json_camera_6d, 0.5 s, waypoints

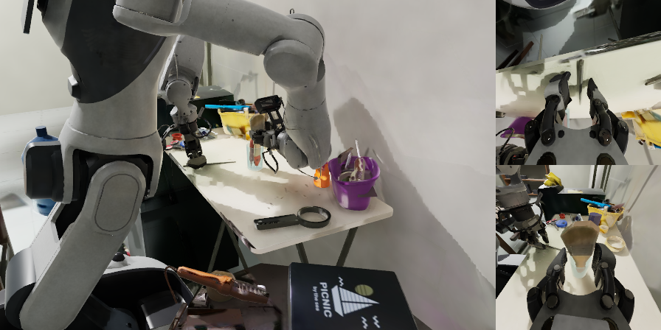R 32 -100 1220, -49 -27 83, 86 -26 43, 47. L -164 -7 1309, 17 88 43, -22 -39 89, 27. Camera 536, 0 -91 -41
{"right": {"position": [0.032, -0.100, 1.220], "rotation": [-0.098, -0.928, -0.358, 0.864, -0.258, 0.432], "gripper": 0.047}, "left": {"position": [-0.164, -0.007, 1.309], "rotation": [-0.959, 0.251, -0.129, -0.224, -0.395, 0.891], "gripper": 0.027}}

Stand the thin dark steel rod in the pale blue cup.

{"right": {"position": [0.032, -0.100, 1.220], "rotation": [-0.099, -0.929, -0.356, 0.865, -0.257, 0.431], "gripper": 0.028}, "left": {"position": [-0.162, -0.007, 1.310], "rotation": [-0.959, 0.255, -0.128, -0.224, -0.395, 0.891], "gripper": 0.000}}
